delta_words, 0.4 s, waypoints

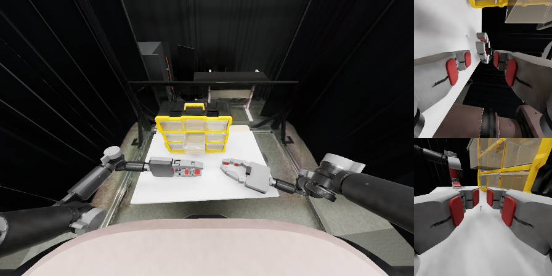R 93 631 345, -91 5 40, 40 0 92, 24. L -31 600 295, 99 15 2, 15 -99 0, 60. Base. Camera 680, 0 75 66, 100 0 0

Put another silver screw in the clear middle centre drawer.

R left 1 down 4 near 2 tipaway 0 open 1 L right 1 down 2 tipaway 0 open 1 B500500500
